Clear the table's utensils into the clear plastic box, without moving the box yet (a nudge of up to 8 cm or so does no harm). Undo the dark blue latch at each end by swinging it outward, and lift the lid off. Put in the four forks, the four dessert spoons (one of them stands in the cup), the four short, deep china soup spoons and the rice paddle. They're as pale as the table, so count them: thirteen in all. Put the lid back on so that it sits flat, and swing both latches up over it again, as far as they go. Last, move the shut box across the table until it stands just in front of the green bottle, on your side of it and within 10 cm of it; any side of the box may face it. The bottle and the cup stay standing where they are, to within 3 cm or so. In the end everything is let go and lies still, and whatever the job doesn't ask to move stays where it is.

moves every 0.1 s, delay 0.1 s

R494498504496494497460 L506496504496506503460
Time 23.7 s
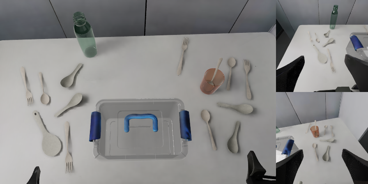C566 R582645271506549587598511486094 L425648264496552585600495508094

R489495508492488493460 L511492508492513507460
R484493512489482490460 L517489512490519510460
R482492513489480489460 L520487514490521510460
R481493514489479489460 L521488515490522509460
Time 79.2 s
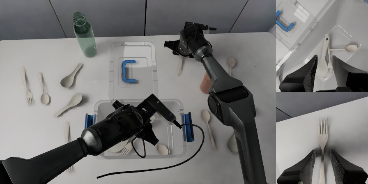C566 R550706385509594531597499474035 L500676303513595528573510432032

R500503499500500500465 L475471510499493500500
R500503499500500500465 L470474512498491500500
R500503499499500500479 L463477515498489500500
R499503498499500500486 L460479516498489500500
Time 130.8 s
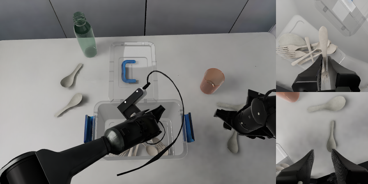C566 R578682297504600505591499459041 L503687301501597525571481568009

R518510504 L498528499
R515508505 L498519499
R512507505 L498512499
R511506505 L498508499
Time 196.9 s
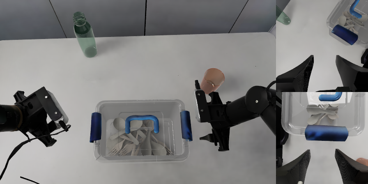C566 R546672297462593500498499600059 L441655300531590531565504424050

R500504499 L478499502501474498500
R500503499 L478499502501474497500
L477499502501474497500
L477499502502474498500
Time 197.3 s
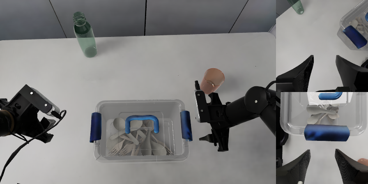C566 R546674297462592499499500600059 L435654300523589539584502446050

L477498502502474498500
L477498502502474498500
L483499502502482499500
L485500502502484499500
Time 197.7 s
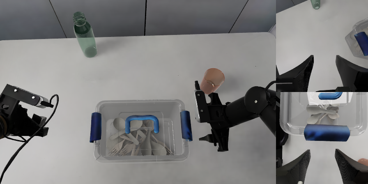C566 R546674297462592499499500600059 L428652300513589545596500471050

L486500502502486499500
L486500502502485499500
L489500502502488500500
L490500502502489500500
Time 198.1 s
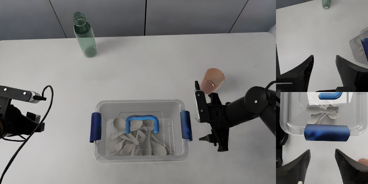C566 R546674297462592499499500600059 L424652300507588547599499486050

L490500502502490500500
L490500502502489500500
L490500502502489500500
L493500502502493500500
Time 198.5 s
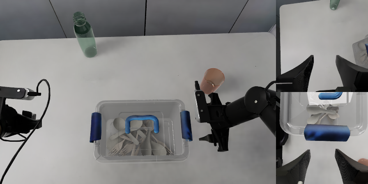C566 R546674297462592499499500600059 L421651300502588548600499498050

L496501502501496500500
L498501503
L499501503
L499501503
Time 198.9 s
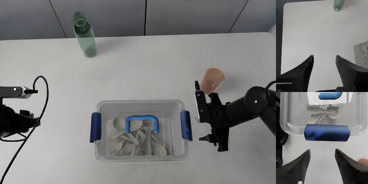C566 R546674297462592499499500600059 L419651300500588548600498503050

L499501503
L499501503
L500501502
hold
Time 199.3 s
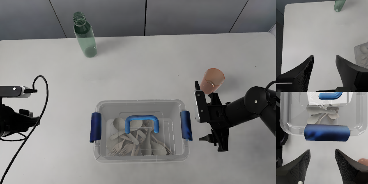C566 R546674297462592499499500600059 L419651301499587549600499503050

L500502500
L500502500
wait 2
R492500500
R483500500
R475499500501501501500
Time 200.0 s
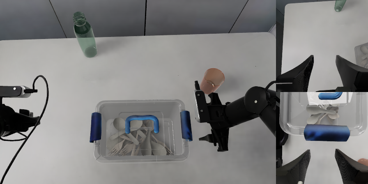C566 R546674297462593500499500600059 L419651301499587549600499504050

R470499501
R466498502
R463498503
R460496504
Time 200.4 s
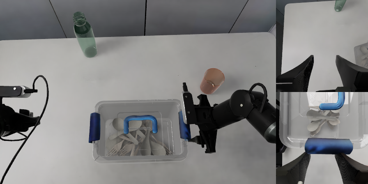C566 R537675296462593499500501600059 L419651301499587549600499504050

R458495503
R458495504
R457495503
R457495504
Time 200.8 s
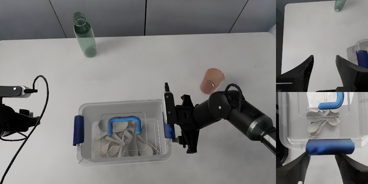C566 R525675296462593499500501600059 L419651301499587549600499504050

R457494504
R461494504
R464494504
R476495504
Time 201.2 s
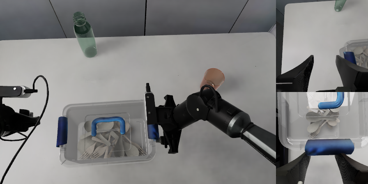C566 R513675296463593499500501600059 L419651301499587549600499504050

R485495504
R492495504
R494495504
R506475503
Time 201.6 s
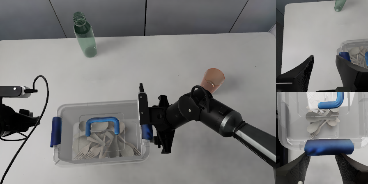C566 R509675296463593499500501600059 L419651301499587549600499504050

R519455503
R518459502
R513473501
R506490500
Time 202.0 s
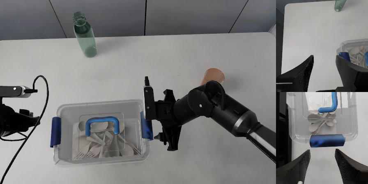C566 R513666297462592500500500600059 L419651301499587549600499504050

R504495500
R503495500
R503495500
R502496501
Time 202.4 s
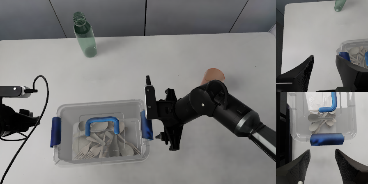C566 R513665297462592500500500600059 L419651301499587549600499504050

R501497501
hold
hold
hold
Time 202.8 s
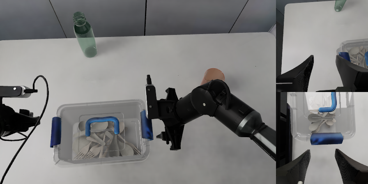C566 R514664297462593501500499600059 L419651301499587549600499504050

hold
R513498501500508501491 L506501495497508500540
R525496503500516501490 L512502491494516501540
R535496504499523502495 L516503487492522501526
R537498505499526502500 L517502486491524501506
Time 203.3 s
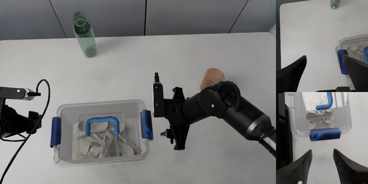C566 R519662297461592505509499600050 L421652299504589546600499494087

R537498505500526502500 L517501486492524502500
R537498506500526501500 L517500486492525503500
R537498506500526501500 L518500485496524505500
R538498506500526502500 L519500485499525506500
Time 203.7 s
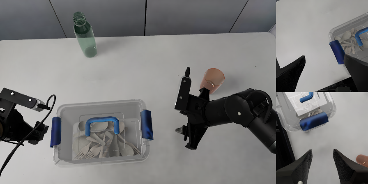C566 R531660299463591516537499593050 L426654295512593536595500468090

R538498505501526502500 L520500485501525507500
R538498505501526502500 L519501483502525508500
R538498506501527501500 L518502482502525509500
R538498506501527501500 L516502482502524510500
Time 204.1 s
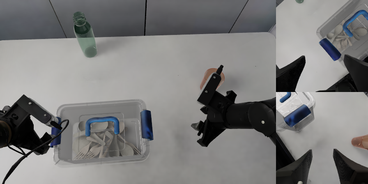C566 R544658301467591527562499578050 L433654292515593533582507443090

R538498506501526501500 L515502482502524510500
R538498506501526501500 L514502483502523510500
R539497505501526501500 L514502483502524510500
R539498504501526501500 L514502484502524510500
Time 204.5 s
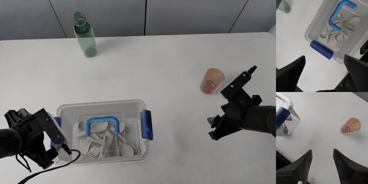C566 R557655303476590537582499557050 L439655287515594532563516424090

R539498504501526501500 L513502484502524510500
R539499503500525501500 L513502484503523509500
R538498504500525501500 L512502484503523509500
R538498503501525501500 L512502485503523509500
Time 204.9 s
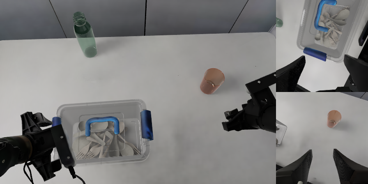C566 R570654304487589544595499531050 L445656283515594531538523410090

R534497503501523501500 L511501487503523510500
R531496504501521500500 L511501487504523510500
R519497504501513500500 L510502488504524510500
R510498503501507500500 L510502488504524510500
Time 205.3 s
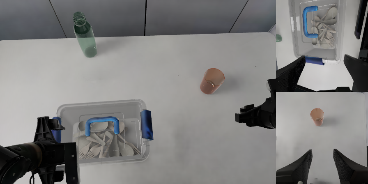C566 R581653304498589546600500506050 L450657279515594530511528405090

R504500503 L509502489504523510500
R502500503 L509501490505523510500
R501500503 L508502491505522510500
R501500503 L508502491505522510500
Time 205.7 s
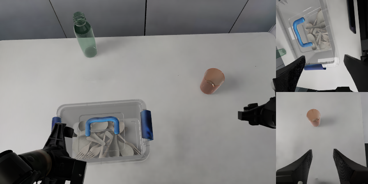C566 R583652304499589546600500502050 L455658275514594530482532407090

R500500503 L508502492505522510500
R500500503 L508503492505523510500
R500501502 L511504491505523511500
L514505490505523511500
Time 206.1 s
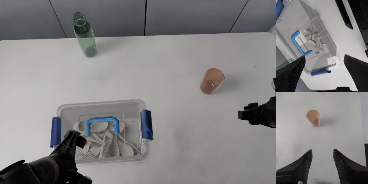C566 R583652305500588547600499502050 L459658272514594532456535417090

L516506491505522512500
L516506491506521512500
L516506492507521512500
L516505494507521512500
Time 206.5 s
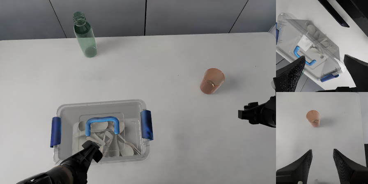C566 R583652305500588547600499502050 L465661268512594533432532434090

L516505496508520512500
L516504497509520512500
L517504498510520513500
L517503500511520513500
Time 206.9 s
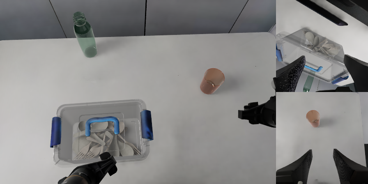C566 R583652305500588547600499502050 L470664265507593537415524454090

L515505500512519513500
L515506501513519513500
L513508501514518513500
L511510501514517513500
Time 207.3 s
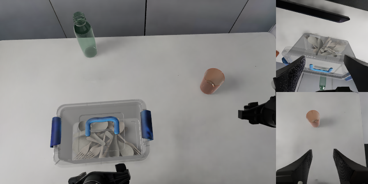C566 R583652305500588547600499502050 L476667264503589546404515477090

L510521501513511512500
L509530501511506510500
L510533501509503508500
L508523502507502504500
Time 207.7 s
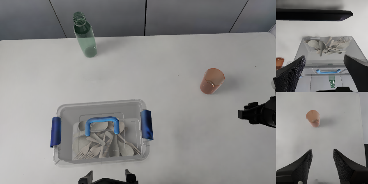C566 R583652305500588547600499502050 L479676263498583556400503491090

L505519502505501502500
L502517503503500500500
L501517502
L501514502
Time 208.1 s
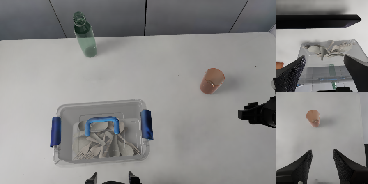C566 R583652305500588547600499502050 L481683263496581558400500492090

L501511503
L501508503
L501507503
L500507503
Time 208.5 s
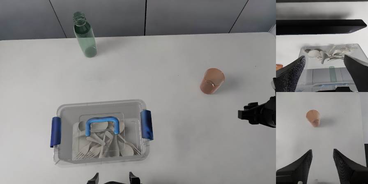C566 R583652305500588547600499502050 L481688263496581558400501492090

L500507503
L499506503
L499502503
L499500503
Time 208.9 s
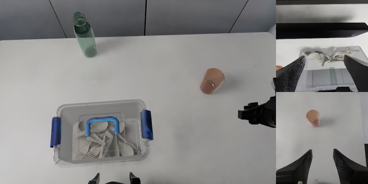C566 R583652305500588547600499502050 L481690263496581558400501492090

L500498503
L500498503
L500498503
L500498503
L499498502
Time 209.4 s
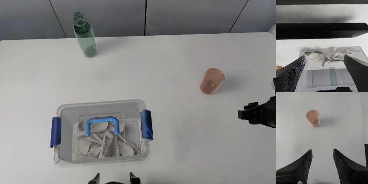C566 R583652305500588547600499502050 L481691263496581559400501492090

L499499502
L498499501
L498499501
L498499501
